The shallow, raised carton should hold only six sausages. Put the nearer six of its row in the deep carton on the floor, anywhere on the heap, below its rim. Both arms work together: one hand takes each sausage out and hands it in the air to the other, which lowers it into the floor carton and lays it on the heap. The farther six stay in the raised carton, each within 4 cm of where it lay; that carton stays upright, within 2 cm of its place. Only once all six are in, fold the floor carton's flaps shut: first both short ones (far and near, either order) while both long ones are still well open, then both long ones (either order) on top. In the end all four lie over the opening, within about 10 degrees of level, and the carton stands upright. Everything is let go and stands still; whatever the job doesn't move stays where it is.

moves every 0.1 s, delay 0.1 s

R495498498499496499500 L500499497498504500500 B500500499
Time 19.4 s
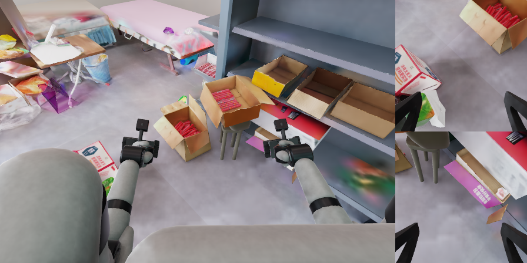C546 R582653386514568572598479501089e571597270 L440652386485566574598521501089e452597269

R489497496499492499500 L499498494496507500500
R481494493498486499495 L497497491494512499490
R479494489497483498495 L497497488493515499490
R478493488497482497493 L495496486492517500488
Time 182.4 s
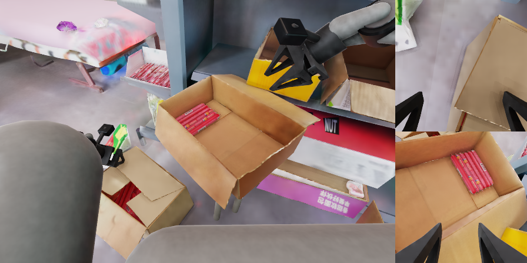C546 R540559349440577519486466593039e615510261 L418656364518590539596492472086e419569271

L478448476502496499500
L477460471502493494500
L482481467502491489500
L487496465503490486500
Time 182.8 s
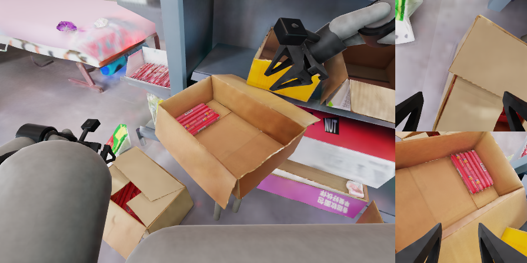C546 R540559349440577519486466593039e615510261 L416641355526587543596482479086e410559260

L489499466502491488500
L490496481501495494500e492459501
L492493483501495494500e500443522
L497489482504492487500
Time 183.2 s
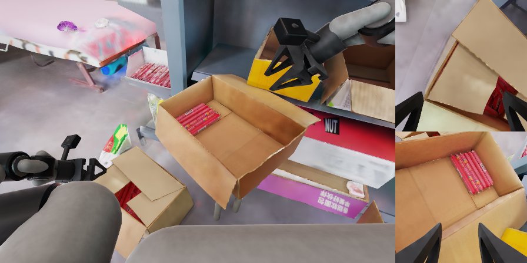C546 R540559349440577519486466593039e615510261 L413642343535580549593465490086e406545255

L490493471502492487500
L492489476504491486500
L492481487507491486500
L490480489508491487500
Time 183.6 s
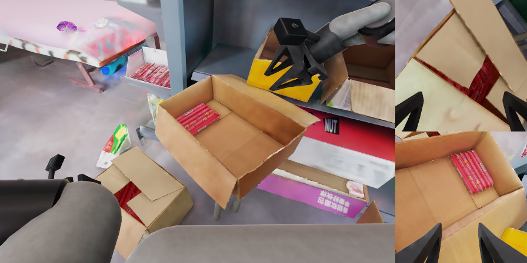C546 R540559349440577519486466593039e615510261 L413644328546570555583444501086e406533258

L490483486507490486500
L492488481505490485500
L491487482506490486500
L490486485507490486500
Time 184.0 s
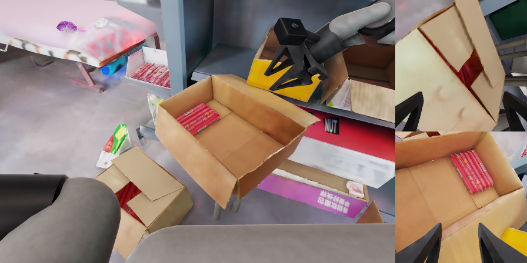C546 R540559349440577519486466593039e615510261 L412641317551554566567426509086e407531257

L491488483506490486500
L492489482506490486500
L495494481505490485500
L496499481505490485500e499515488
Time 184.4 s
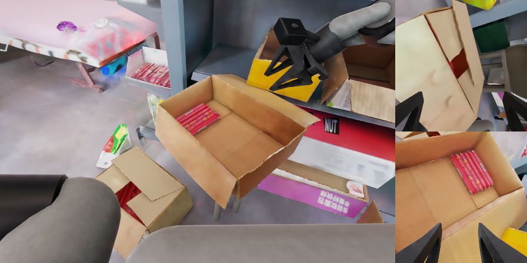C546 R540559349440577519486466593039e615510261 L409638308551538577548413511086e407533255

L500510485504491485500e499525487
L507516496506492485500
L510518511508492487500
L508526506505492488500
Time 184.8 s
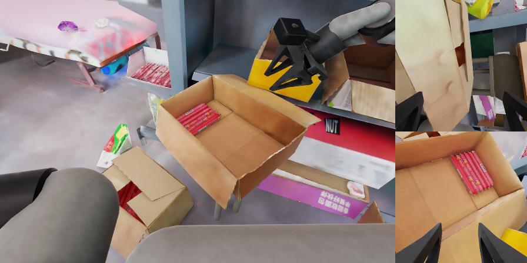C546 R540559349440577519486466593039e615510261 L410645299548525584528405512086e407544251

L506522501502495491500
L508522502503495492500
L507524505504494492500
L506520505503495493500
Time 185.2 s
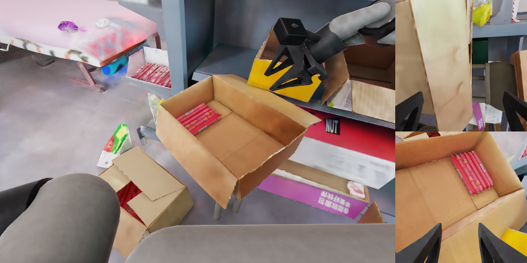C546 R540559349440577519486466593039e615510261 L413656299543516589515402511086e409558247

L514517509502497492500
L512514519503497493500
L510502532503497497500
L512492537
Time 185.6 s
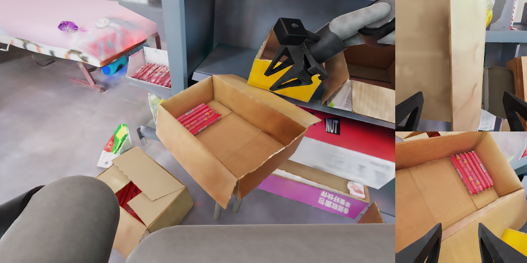C546 R540559349440577519486466593039e615510261 L418665300539510591504401509086e413569244

L504477537502501503500e491482504
L496470531501501506500e487472505
L488461511499503509500
L487459493496505511500
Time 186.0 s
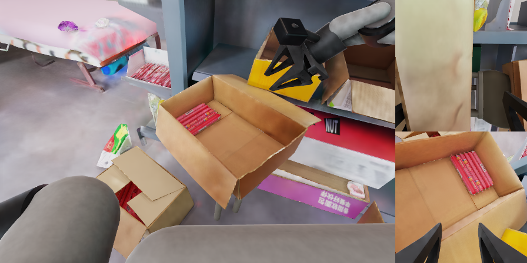C546 R540559349440577519487466593039e615510261 L424658310541509591504400508086e411564246

L489451500496507514500
L491442519500507516500
L498443535501508517500
L505452532499508517500
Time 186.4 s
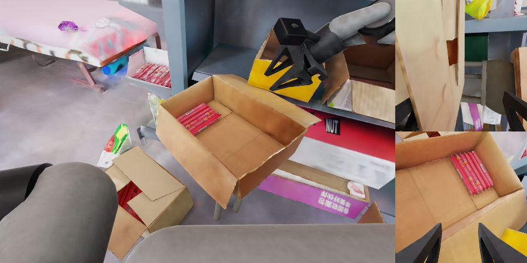C546 R540559349440577519486466593039e615510261 L424644307546524585521404516086e407542251

L511463532498508516500
L514467535499508515500
L508477526501505510500
L511480529502506510500
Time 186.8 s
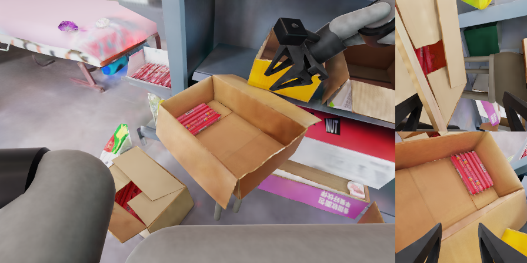C546 R540559349440577519486466593039e615510261 L429634314548538579539410520086e408527253

L514483532499507513500
L520485540499508514500
L521489541500508514500
L519498535499508513500
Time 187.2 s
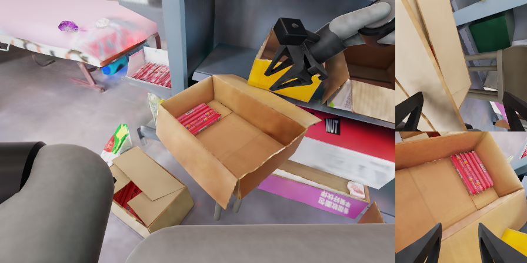C546 R540559349440577519486466593039e615510261 L435632324548550572556419519086e408525254

L521501530498508512500
L518504526499507511500
L516506523499506509500
L513508520499505508500
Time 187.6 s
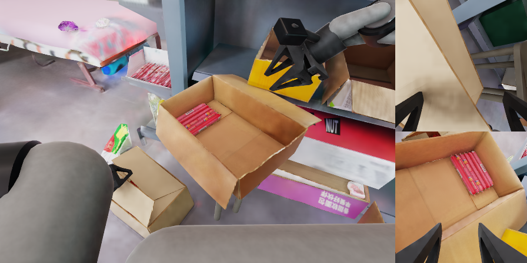C546 R540559349440577519486466593039e615510261 L442636332545561565570430517086e407532255

L511508519499505508500
L509509515499504508500
L506507513500503506500e504512508
L503503509500502504500e504505507
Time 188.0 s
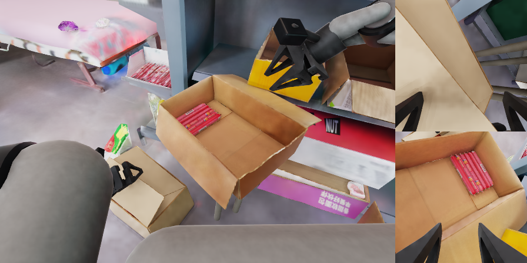C546 R540559349440577519486466593039e615510261 L447642336543567560577438514086e407541256

L501498513501502503500
L499495516503501503500
L498499512502501503500
L497498510501500503500
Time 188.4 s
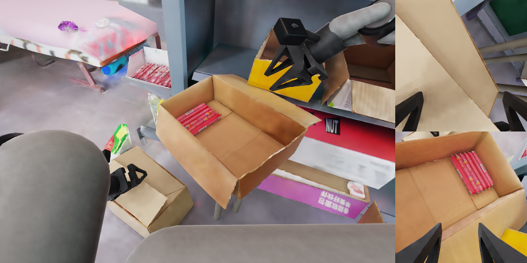C546 R540559349440577519486466593039e615510261 L449646337543569558579440513086e408545258

L497498510
L497499510
L497500509
L496498507
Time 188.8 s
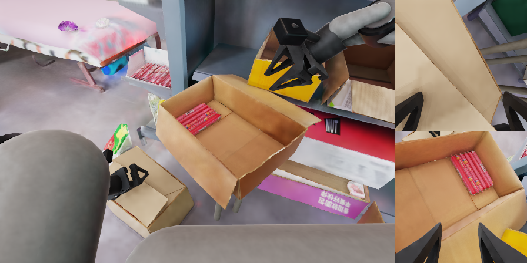C546 R540559349440577519486466593039e615510261 L449648339542569558579441513086e409547258

L496497506
L496495506
L496495505
L496495505
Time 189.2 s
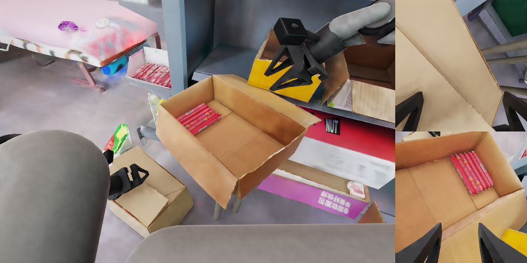C546 R540559349440577519486466593039e615510261 L449648339542569558579440513086e409548259

L496495505
L496495504
L498496503
L498496503
